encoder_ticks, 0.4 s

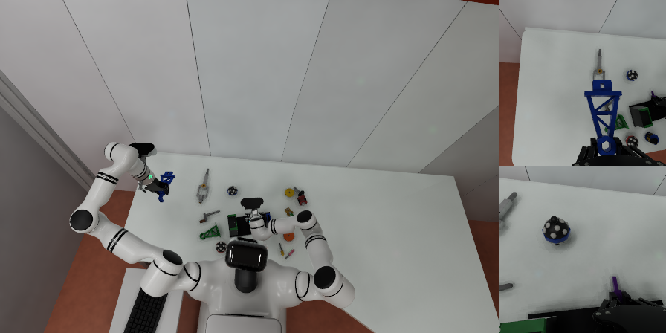R joints 73 116 11 64 32 -58 279, 400 -11 20, 52 4 -85, 15 -99 4, 11. L joints -41 -36 -74 -78 -110 96 163, 329 362 346, 10 -15 -98, 0 -99 15, 28. Camera -161 6 1423, 51 2 -86, 8 -100 3
2883,3367,2178,2780,2414,1391,5220,11,1577,1635,1208,1164,802,3144,3908,28

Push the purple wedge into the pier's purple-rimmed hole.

2879,3373,2178,2788,2414,1373,5231,0,1577,1635,1208,1164,802,3144,3908,0
